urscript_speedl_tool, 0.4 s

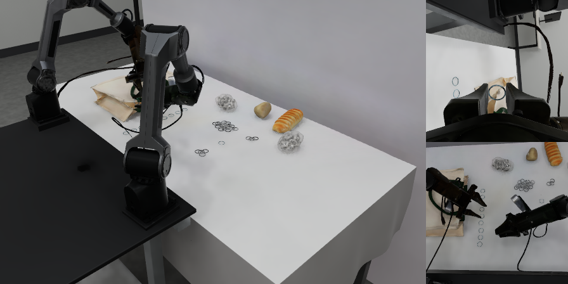R -239 561 1171, -78 37 50, -20 -91 36, 21. L -220 600 1307, 28 75 -59, -94 8 -34, 46. Camera 727, 0 52 85, 100 0 0

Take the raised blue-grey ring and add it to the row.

speedl(in_tool([0.000, 0.000, 0.000, 0.00, 0.00, 0.00]), a=5) # right
rq_move(212) # right
speedl(in_tool([0.120, 0.148, 0.025, 0.49, 0.76, -0.89]), a=5) # left
rq_move(138) # left
